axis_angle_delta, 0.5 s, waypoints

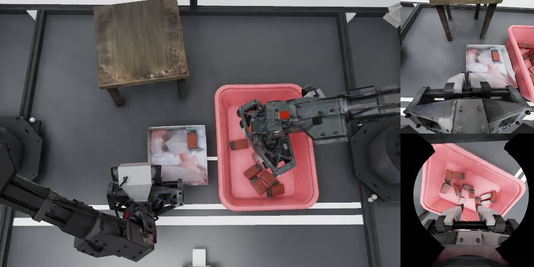R 13 -139 92, 5 -7 -100, -89 -46 -1, 35. L -31 110 53, 75 4 -66, 5 -100 0, 2. Camera -172 0 795, 29 -1 -96, 0 -100 1

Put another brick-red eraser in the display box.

right position: -0.3 -0.5 -0.8; rotation: -1.00 -0.01 0.03 1.7; gripper: 3.5
left position: 0.0 0.0 0.0; rotation: 0.87 -0.40 -0.27 0.1; gripper: 0.0
